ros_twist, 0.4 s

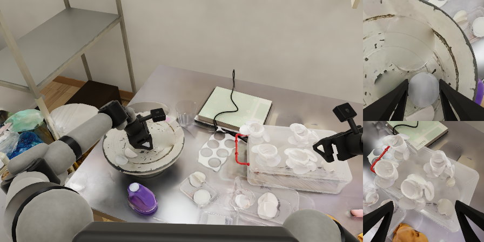R 487 -401 254, 64 29 -71, 42 -91 1, 90. L 563 157 157, 14 -36 -92, -93 -37 0, 45. Camera -92 -7 906, 71 5 -70, 4 -100 -3

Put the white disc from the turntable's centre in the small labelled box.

right_twist: {linear: {x: 0.000, y: 0.000, z: 0.000}, angular: {x: 0.00, y: 0.00, z: 0.00}}
right_gripper: {position: 0.090}
left_twist: {linear: {x: -0.008, y: -0.017, z: 0.005}, angular: {x: 0.05, y: -0.02, z: -0.10}}
left_gripper: {position: 0.041}
